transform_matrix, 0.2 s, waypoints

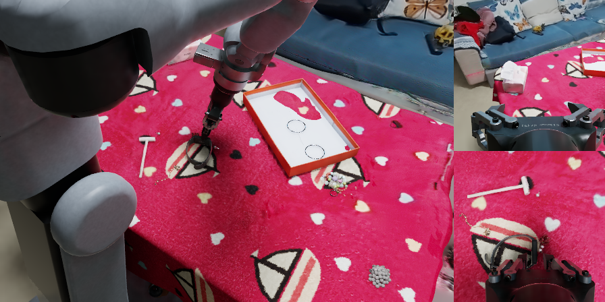R 373 21 41, -17 29 -94, 87 50 0, 26. L 302 355 241, 79 -18 -58, -25 -97 -4, 102. Camera -142 -528 780, 50 46 -73, 67 -74 0
right matrix: -0.469 0.867 -0.170 0.373 0.815 0.499 0.294 0.021 0.340 -0.001 -0.940 0.041; gripper: 0.026
left matrix: 0.558 -0.246 0.793 0.302 -0.173 -0.969 -0.178 0.355 0.812 -0.038 -0.583 0.241; gripper: 0.102

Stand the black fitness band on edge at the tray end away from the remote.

right matrix: -0.461 0.870 -0.172 0.371 0.818 0.492 0.298 0.023 0.344 -0.003 -0.939 0.033
